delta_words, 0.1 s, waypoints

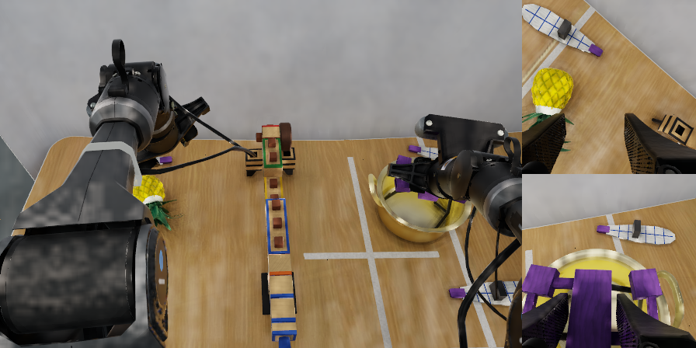R 288 544 406, 14 77 62, 98 -1 -21, 40. L -152 502 431, -5 91 41, 79 -22 58, 49. Camera 661, 0 80 60, 100 0 0

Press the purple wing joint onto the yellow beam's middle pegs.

R away 4 tipaway 1 cw 1 tipleft 1 close 1 L right 0 ccw 1 open 1
